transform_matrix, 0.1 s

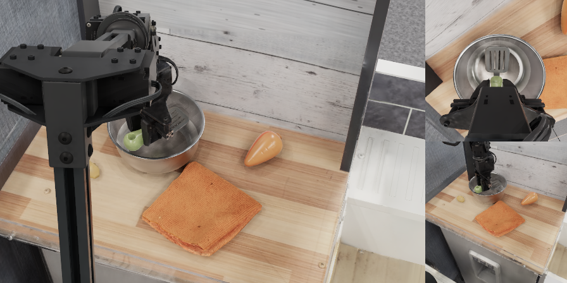R 347 101 43, 1 0 -100, -50 -87 0, 18. Camera -170 -163 684, 62 21 -76, 32 -95 0
matrix: 0.865 -0.502 0.006 0.347 -0.502 -0.865 -0.002 0.101 0.006 -0.001 -1.000 0.043; gripper: 0.018

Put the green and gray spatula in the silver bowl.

matrix: 0.865 -0.501 -0.002 0.343 -0.501 -0.865 -0.006 0.100 0.001 0.006 -1.000 0.031; gripper: 0.005
